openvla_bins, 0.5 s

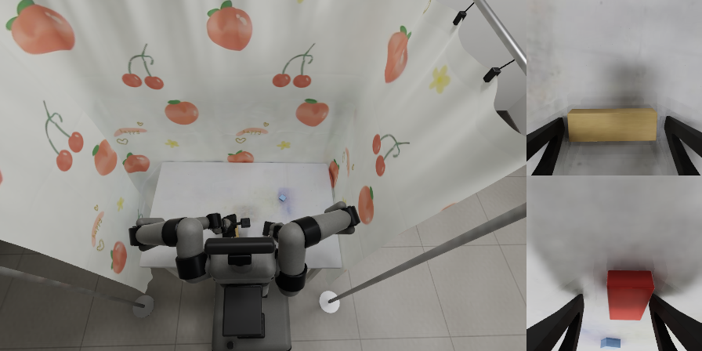R 59 271 1407, 8 15 99, -98 -16 10, 58. L -140 284 1397, 28 44 85, 13 86 -49, 89. Camera 1370, 1 -50 -87

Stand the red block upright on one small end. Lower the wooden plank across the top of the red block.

128 128 128 129 129 127 55 128 129 128 129 128 127 177
